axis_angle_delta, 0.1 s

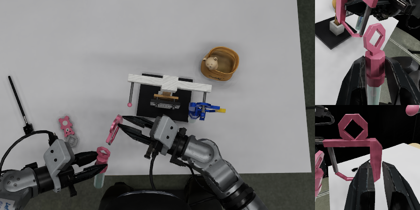R 230 67 182, 39 92 -1, 91 -39 -11, 12. L 153 120 169, 31 -87 -38, -82 -45 36, 22. Camera 109 0 1028, 18 0 -98, -1 -100 0

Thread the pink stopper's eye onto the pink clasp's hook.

right position: -0.4 0.4 0.4; rotation: 0.68 0.67 0.29 1.5; gripper: 0.0
left rotation: 0.42 -0.76 0.50 0.1; gripper: 0.0
